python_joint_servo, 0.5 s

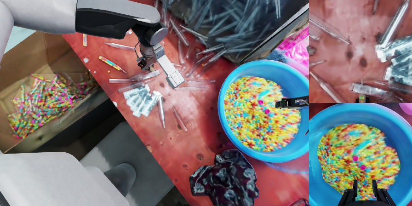R joints 102 20 -129 -50 80 58 40, 577 -182 165, 7 7 -99, 67 -74 0, 29. L joints -65 48 90 -90 3 35 -67, 411 225 16, 0 0 -100, -99 11 0, 11. Camera 212 0 763, 15 15 -98, 72 -69 1
right.servo_j([1.777, 0.344, -2.249, -0.870, 1.402, 1.020, 0.694])
right.gripper.move(0.029)
left.servo_j([-1.128, 0.834, 1.577, -1.564, 0.055, 0.611, -1.176])
left.gripper.move(0.011)

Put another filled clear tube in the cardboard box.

right.gripper.move(0.030)
left.servo_j([-1.177, 0.875, 1.585, -1.624, 0.043, 0.630, -1.210])
left.gripper.move(0.000)
